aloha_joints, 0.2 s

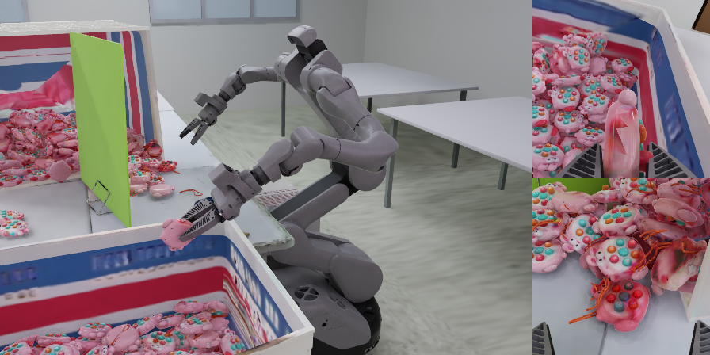R joints -125 -38 73 -135 62 -43 21, 350 -480 126, 72 13 -68, 18 -98 0, 119. L joints 75 59 -40 -106 -83 53 3, 571 498 157, 82 -11 -56, 4 -97 26, 38. Base. Camera 793 1739 760, -33 -88 -34, -94 35 0
[1.301, 1.026, -0.707, -1.851, -1.440, 0.933, 0.054, 0.32, -2.190, -0.670, 1.272, -2.359, 1.087, -0.755, 0.369, 0.99, 0.000, 0.000, 0.000]

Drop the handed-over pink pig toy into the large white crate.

[1.303, 1.025, -0.703, -1.848, -1.434, 0.926, 0.051, 0.00, -2.190, -0.670, 1.272, -2.359, 1.088, -0.755, 0.369, 1.00, 0.000, 0.000, 0.001]
